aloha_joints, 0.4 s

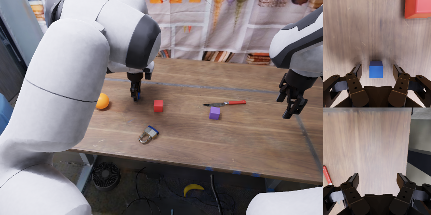R joints -1 -11 -11 -145 -3 134 36, 430 -339 212, 0 0 -100, -100 0 0, 72. L joints -27 43 26 -105 -27 140 58, 635 227 23, -2 1 -100, -100 -3 2, 59. Camera -117 -2 703, 70 10 -70, 14 -99 0
[-0.470, 0.743, 0.455, -1.832, -0.474, 2.444, 1.008, 0.70, -0.021, -0.199, -0.185, -2.538, -0.056, 2.338, 0.626, 0.85]

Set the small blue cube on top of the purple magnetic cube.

[-0.456, 0.739, 0.439, -1.834, -0.474, 2.463, 1.024, 0.70, -0.021, -0.199, -0.185, -2.538, -0.056, 2.338, 0.626, 0.85]
